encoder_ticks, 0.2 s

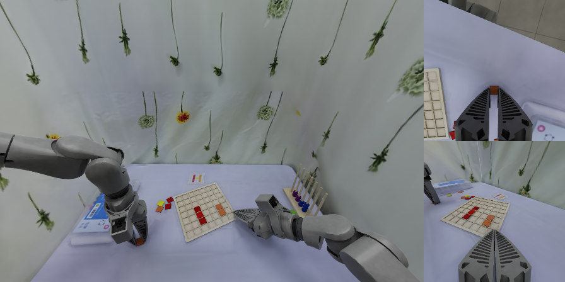R joints -100 -31 -1 -138 9 -43 31, 274 -70 21, 57 60 -57, 73 -69 0, 0. L joints -61 73 162 -129 22 -15 -56, 184 286 15, 0 0 -100, -35 94 0, 22. Base. Camera -119 25 590, 86 0 -50, 0 -100 -1
905,1692,2040,475,2153,1560,2402,0,1359,2877,3895,585,2302,1879,1410,22,0,0,2048

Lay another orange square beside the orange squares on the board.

907,1691,2040,474,2154,1551,2402,0,1354,2877,3895,585,2299,1879,1404,20,0,0,2048
